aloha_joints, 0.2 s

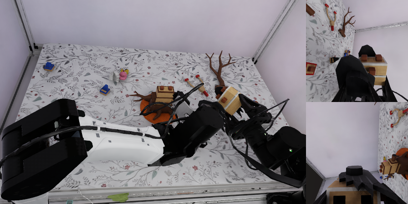R joints 71 73 24 45 55 103, 247 -157 230, 98 22 -2, -6 17 -98, 74. L joints -73 103 66 19 -30 -91, 227 -76 225, 71 -65 -26, 8 -28 96, 29. Camera -122 206 699, 62 -18 -77, -10 -98 15
[-1.278, 1.806, 1.153, 0.328, -0.517, -1.585, 0.31, 1.231, 1.273, 0.427, 0.783, 0.962, 1.802, 0.78]

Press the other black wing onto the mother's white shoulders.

[-1.277, 1.796, 1.166, 0.384, -0.502, -1.586, 0.18, 1.234, 1.265, 0.427, 0.784, 0.939, 1.810, 0.65]
